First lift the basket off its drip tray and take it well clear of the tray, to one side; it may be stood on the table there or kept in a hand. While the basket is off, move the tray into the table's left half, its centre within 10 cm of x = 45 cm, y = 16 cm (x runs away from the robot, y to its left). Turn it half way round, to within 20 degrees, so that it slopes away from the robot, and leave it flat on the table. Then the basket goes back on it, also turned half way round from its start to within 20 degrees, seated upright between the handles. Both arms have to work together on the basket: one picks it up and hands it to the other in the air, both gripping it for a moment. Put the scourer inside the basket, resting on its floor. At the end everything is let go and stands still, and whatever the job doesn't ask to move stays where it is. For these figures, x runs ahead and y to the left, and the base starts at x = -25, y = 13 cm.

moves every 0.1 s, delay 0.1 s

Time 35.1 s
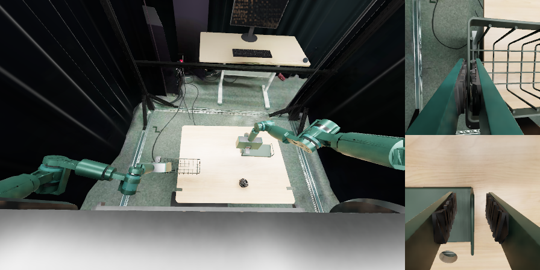C561 R578738345500600491400501506033e600614305 L443708309509594533600491498006e367625285 E500561

R500505500
R500506500
R500505500
R500505500
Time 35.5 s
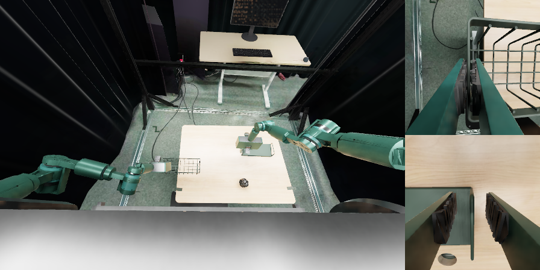C561 R582736348500600492400501505033e604612309 L447704312509594533600491499006e371623289 E500561

R500505499
R500505500
R499502500
hold
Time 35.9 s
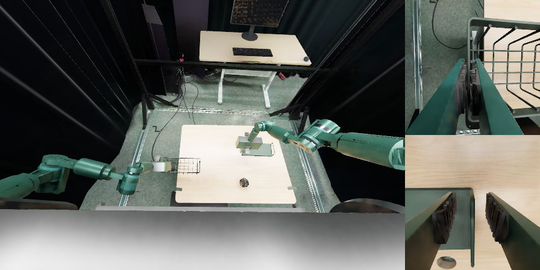C561 R582736348500600491400501505033e604612309 L447702312509594533600491499006e370622289 E500561

hold
hold
hold
hold
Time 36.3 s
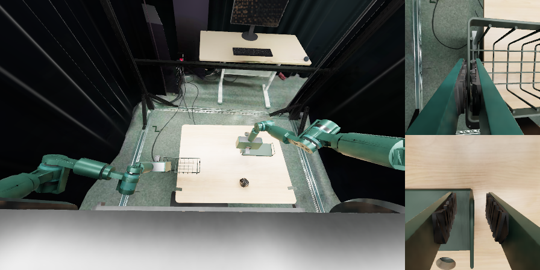C561 R582735348500600491400501505033e604612308 L447702312509594533600491499006e370622289 E500561

hold
hold
R500501500500499500466
R500501500500499500466
R500500501500500501476
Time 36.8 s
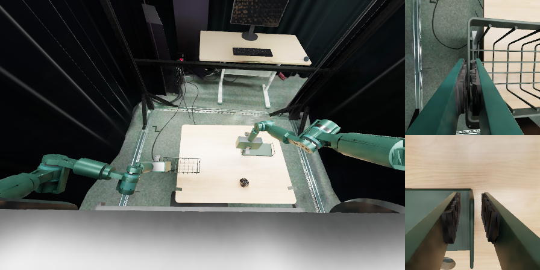C561 R582735348500600491400501505012e604612308 L447702312509594533600491499006e370622289 E500561

R500501500500500500487
hold
hold
hold
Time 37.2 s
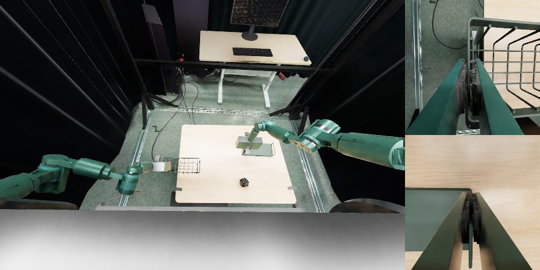C561 R582735348500600491400501505004e605612308 L447702312509594533600491499006e370622289 E500561

R500494500
R500488500
R501485500
R502482500
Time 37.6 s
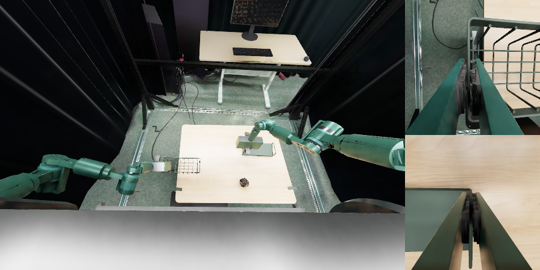C561 R582731348500600491400500505004e610614307 L447702312509594533600491499006e370622289 E500561

R502490500
R502499500
hold
hold
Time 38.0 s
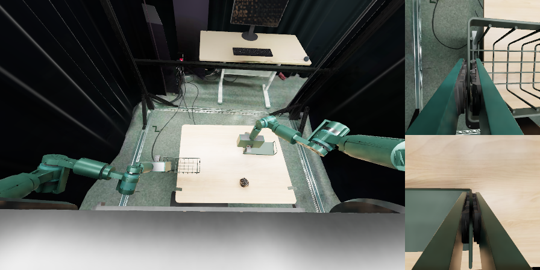C561 R582728348500600491400500505004e614614306 L447702312509594533600491499006e370622289 E500561

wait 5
R496499499500504500496
R493498499500508500496
R492495499500513500496
R492492499500517500496
R492492498500518501496
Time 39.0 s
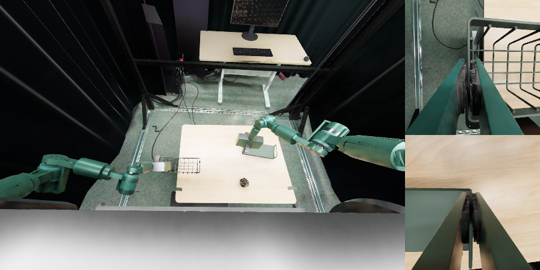C561 R578726347499600491403501524004e615615305 L447702312509594533600491499006e370622289 E500561

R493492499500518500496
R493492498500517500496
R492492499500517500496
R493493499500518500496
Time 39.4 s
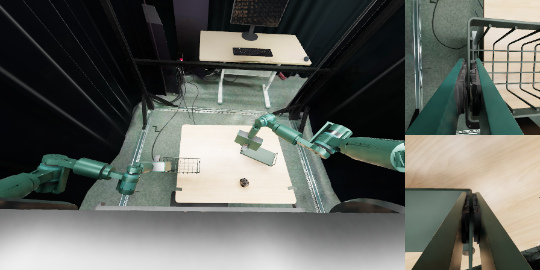C561 R575722347496600492413500550004e617616304 L447702312509594533600491499006e370622289 E500561

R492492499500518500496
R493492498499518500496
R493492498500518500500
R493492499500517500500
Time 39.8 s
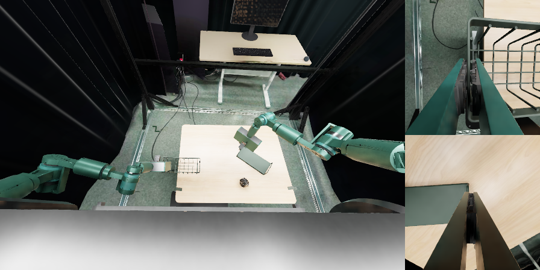C561 R571718347494600494431500572000e618616303 L447702312509594533600491499006e370622289 E500561

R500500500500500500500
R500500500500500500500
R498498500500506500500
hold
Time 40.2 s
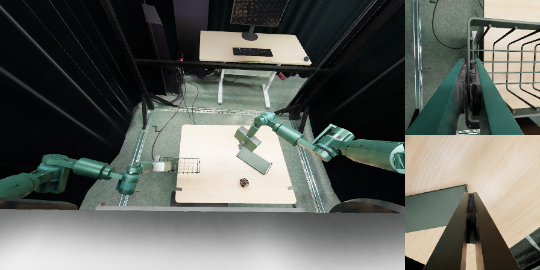C561 R571717347494600495436500577000e619617302 L447702312509594533600491499006e370622289 E500561

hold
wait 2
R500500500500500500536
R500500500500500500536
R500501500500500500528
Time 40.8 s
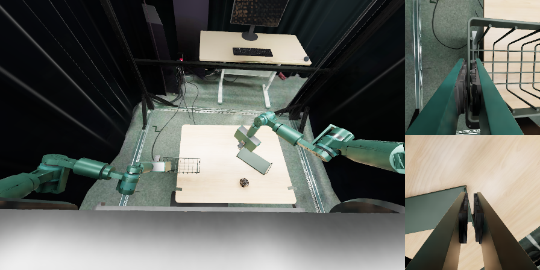C561 R571717347494600495436500577019e619617302 L447702312509594533600491499006e370622289 E500561

R500501499500500500517
R500500500500500500505
hold
hold
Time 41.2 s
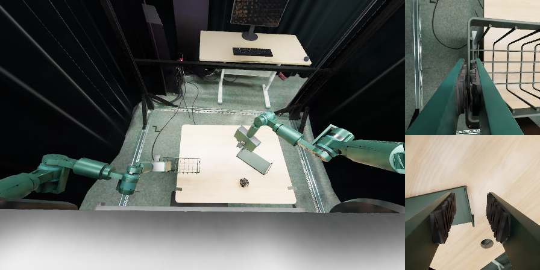C561 R571717347494600495436500577035e619617302 L447702312509594533600491499006e370622289 E500561

hold
R501507498500496500500
R502512497500493500500
R502513497500493500500
R501512497500494500500
R501512497500494500500
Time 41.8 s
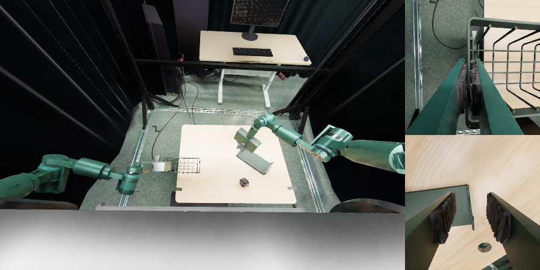C561 R572721346494600494429500570035e617617302 L447702312509594533600491499006e370622289 E500561

R502512497500494500500
R502511498500494500500
R501510498500494500500
R501508498500496500500
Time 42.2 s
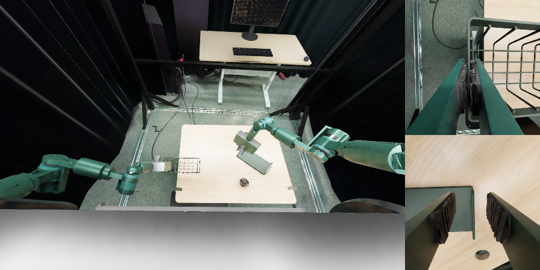C561 R573726344495600493422500563035e615618301 L447702312509594533600491499006e370622289 E500561

R500508499
R499508500
R499507499
R499506500
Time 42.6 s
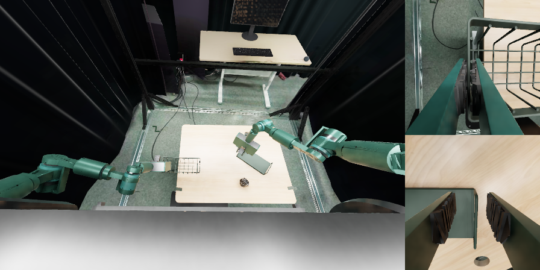C561 R573730344495600493421501562035e613618301 L447702312509594533600491499006e370622289 E500561

R499506500
R499506500
R500505500
R499504500
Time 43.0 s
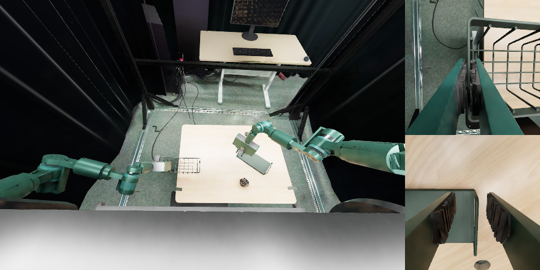C561 R573732344495600493421501562035e611618302 L447702312509594533600491499006e370622289 E500561

R499505500
R499504500
R499503500
R499504500
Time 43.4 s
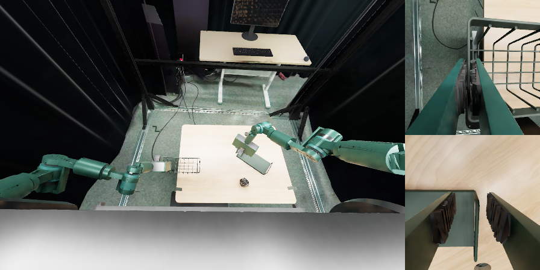C561 R573733343495600493421501562035e609618302 L447702312509594533600491499006e370622289 E500561

R500505500
R499505500
R499504500
R499504500
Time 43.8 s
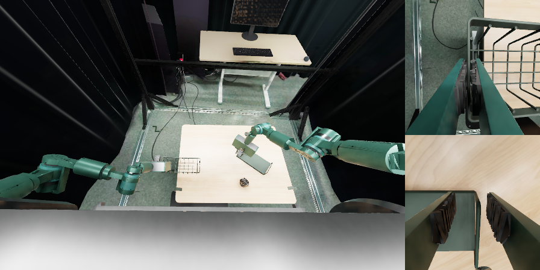C561 R573735343495600493421501562035e608618302 L447702312509594533600491499006e370622289 E500561

R500504500
hold
hold
hold
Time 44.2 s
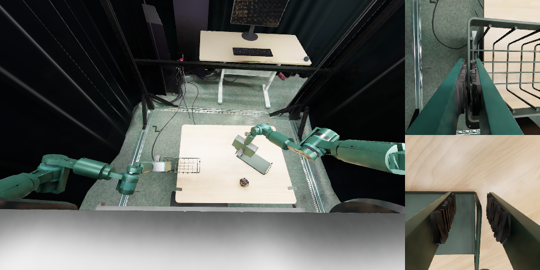C561 R573736343495600493421501562035e606617303 L447702312509594533600491499006e370622289 E500561

hold
R498500503
R497500506
R497500505500500500464
R499500502500500500464
R500500500500500500474
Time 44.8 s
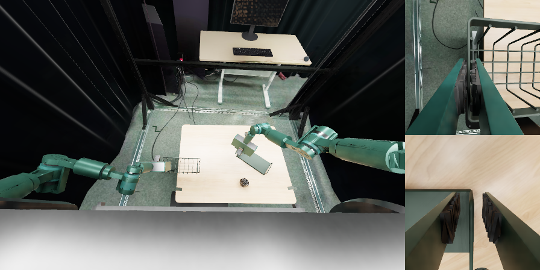C561 R572736345495600493421501562014e604616304 L447702312509594533600491499006e370622289 E500561

R500501500500500500485
hold
hold
hold
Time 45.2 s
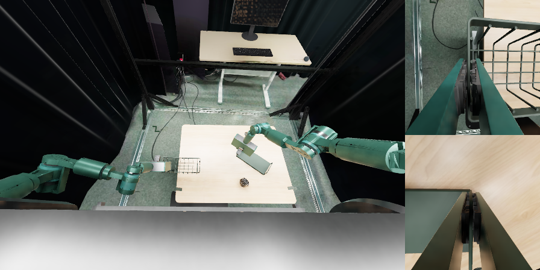C561 R572736345495600493421500562004e605616304 L447702312509594533600491499006e370622289 E500561

R501495500
R500489500
R501484499
R502481499
R501489500
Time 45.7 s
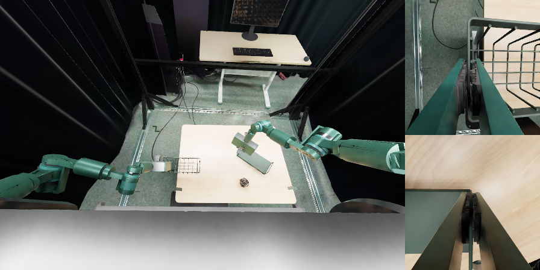C561 R571729345495600493421500562004e610617303 L447702312509594533600491499006e370622289 E500561

hold
hold
hold
hold
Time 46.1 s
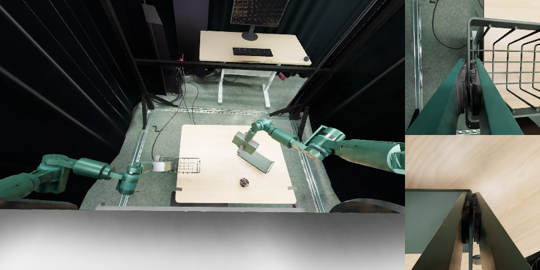C561 R572728345495600493421500561004e613617302 L447702312509594533600491499006e370622289 E500561

hold
hold
R497484500500504500496
R494468500500508500496
R495476500500512500496
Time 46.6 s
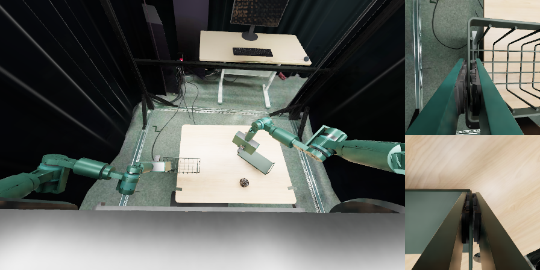C561 R570721345494600494426500567004e615618302 L447702312509594533600491499006e370622289 E500561

R495488500500516500496
R493492500500517500496
R493492500500517500496
R493495500500517500496
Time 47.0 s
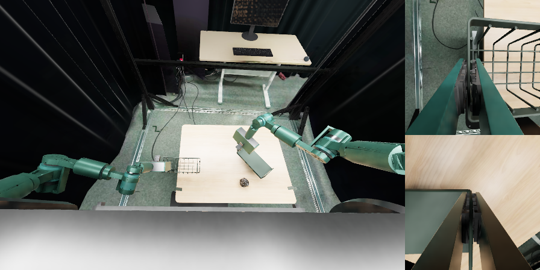C561 R567717345493600495445500584004e617618300 L447702312509594533600491499006e370622289 E500561

R494500500500517500496
R494501500500518500496
R493501499500518500496
R493501499500517500496
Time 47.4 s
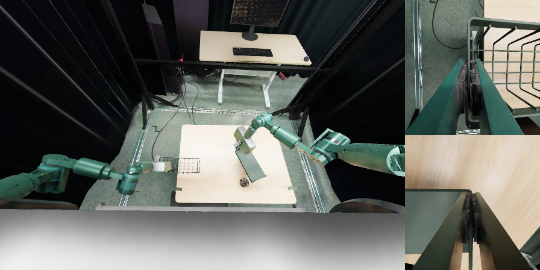C561 R565716345493600498470500596004e616620298 L447702312509594533600491499006e370622289 E500561

R493500500500517500496
R494500500500517500496
R494501499500517500496
R493501499500517500496
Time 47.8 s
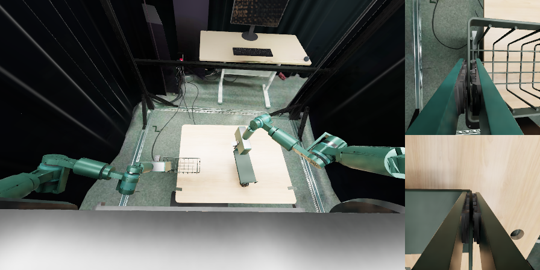C561 R562716346492600500497500600004e613622296 L447702312509594533600491499006e370622289 E500561

R493501500500517500496
R494501500500517500496
R493501499500517500496
R493501499500517500496
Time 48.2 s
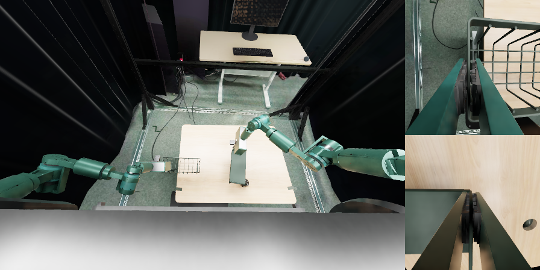C561 R560716346493600502524499597004e610624294 L447702312509594533600491499006e370622289 E500561

R494500499500517500496
R494504500500518500496
R494509500500518500496
R493510499500517501496
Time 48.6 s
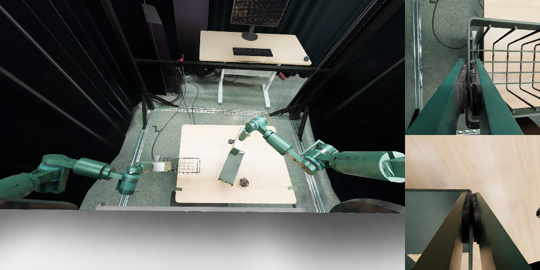C561 R557717346493600505550499587004e606625291 L447702312509594533600491499006e370622289 E500561

R493510499500517500496
R494510500500517500496
R494509500500517500496
R494509499500518500496
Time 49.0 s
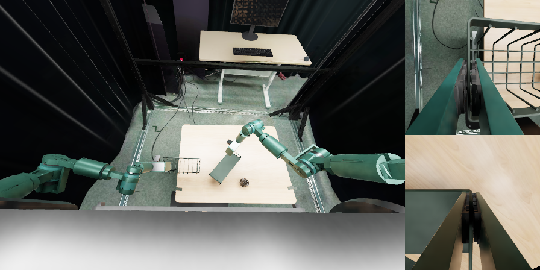C561 R555722345496600506571499570004e600626288 L447702312509594533600491499006e370622289 E500561

R493510499500517500496
R494510500500517500496
R494509500500517501496
R496505500500509500496
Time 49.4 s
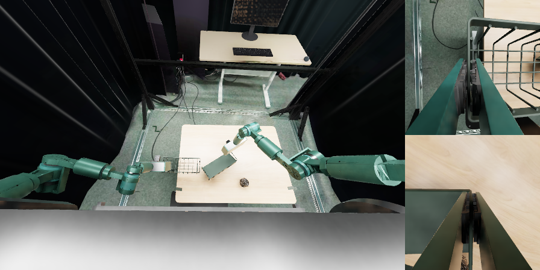C561 R553726345497600507587499548004e595626287 L447702312509594533600491499006e370622289 E500561

R497505500500509500496
R496507500500513500496
R496506500500510500496
R496505500500509501496
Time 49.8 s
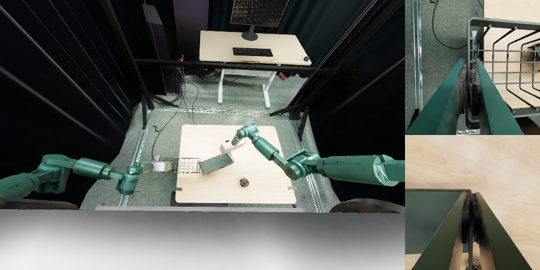C561 R552729345498600507594499535004e591626287 L447702312509594533600491499006e370622289 E500561

R497506500500511500496
R497506500500511500496
R497503500500506500496
R498503501500506500496
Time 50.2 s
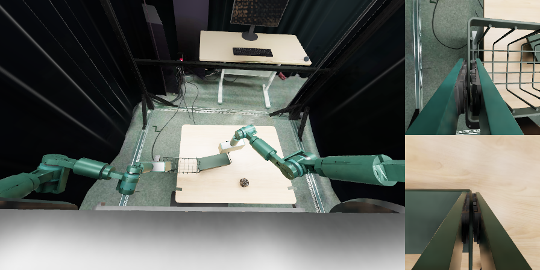C561 R551730345499600508598499521004e587625287 L447702312509594533600491499006e370622289 E500561

R498504501500508500496
R497504500500508500496
R497504500501507500496
R499504500501505500496
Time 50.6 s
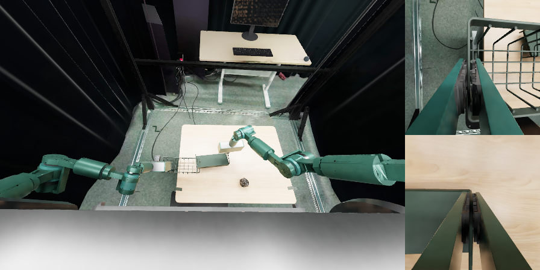C561 R550732345501600508600499510004e585624288 L447702312509594533600491499006e370622289 E500561

R499504500500504500496
R499504500500505500496
R499504500500505501496
R500504500500504501496
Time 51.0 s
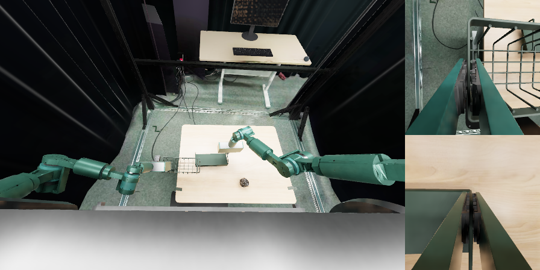C561 R550734345501600508600499503004e584623289 L447702312509594533600491499006e370622289 E500561

R500504501
R499504501
R499503501
R500503500
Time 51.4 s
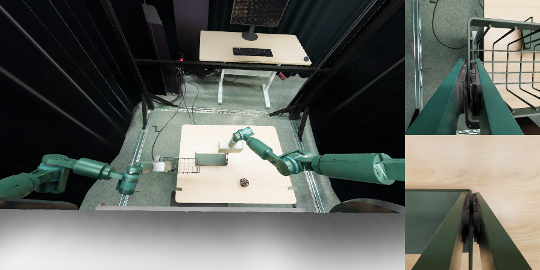C561 R550735345501600508600499501004e583622289 L447702312509594533600491499006e370622289 E500561

R500503500
hold
Re500498505
Re501498504
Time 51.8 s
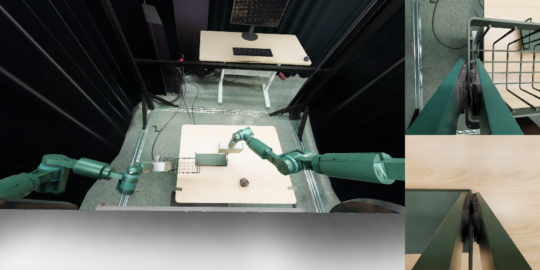C561 R549736344500600508600500500004e583622290 L447701312509594533600491499006e370622289 E500561

hold
hold
hold
hold
R500500500500500499526
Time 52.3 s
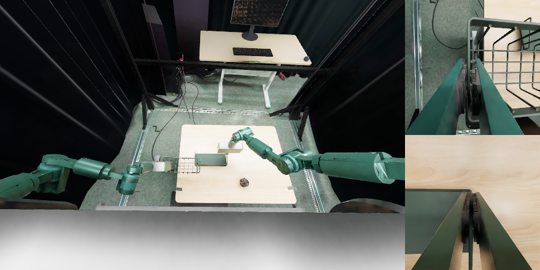C561 R549736345500600508600500501004e583622291 L447702312509594533600491499006e370622289 E500561

R500500500500500499526
R500501500500500500518
R500501500500500500507
hold
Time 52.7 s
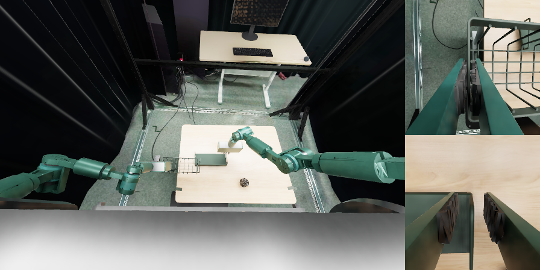C561 R549735346501600509600499500029e583621291 L447701312509594533600491499006e370622289 E500561

hold
hold
R500481498500500500515
R500461496500500500515
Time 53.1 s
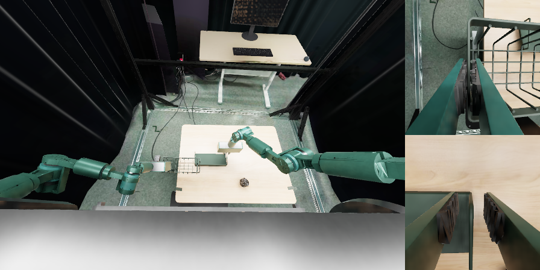C561 R549731346501600509600499501037e585623289 L446701312509594533600491499006e370622289 E500561

R500464495499500500540
R501471498500500500535
R501472500500500500526
R501473500500500500514
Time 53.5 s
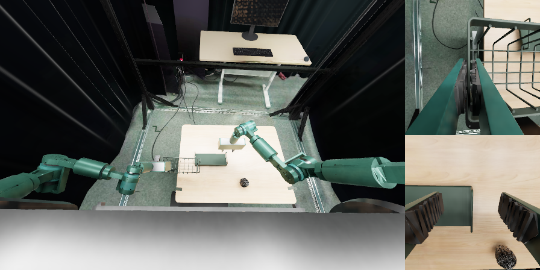C561 R549717345500600509600499501076e589627283 L447701312509594533600491499006e370622289 E500561

R500486500
R500497500
hold
hold
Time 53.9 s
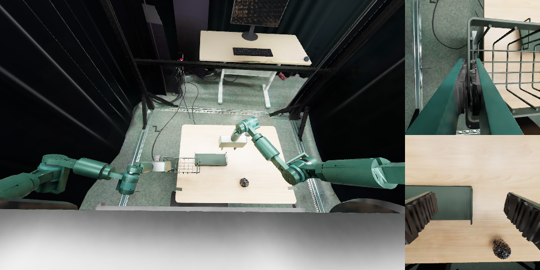C561 R549713345500600509600500501079e591628282 L447701312509594533600491499006e370622289 E500561

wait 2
R505504494e504503495
R517513478499501500500e515511481
R532523458498502499500e529518465
R542526439497502499500e541520450
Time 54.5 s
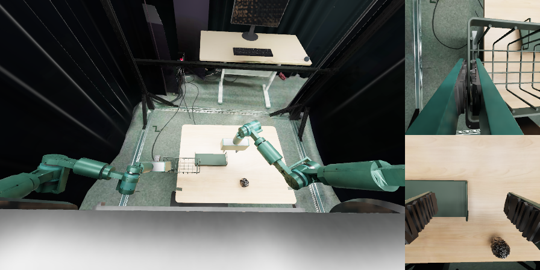C561 R556718336501600508600499499079e598631273 L446701312509594533600491499006e370622289 E500561

R546524425496501499500e547517440
R545518420495499500500e548510437
R539510422495498500500e545503441
R529503436497498500500e537498453
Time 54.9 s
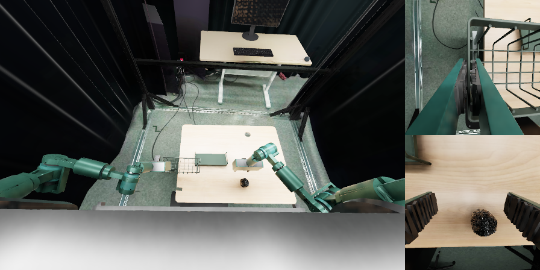C561 R574724303501600502600499499079e614636251 L447701312509594533600491499006e370622289 E500561

R518501459e523497471
R507501484e508499489
R501501497
hold
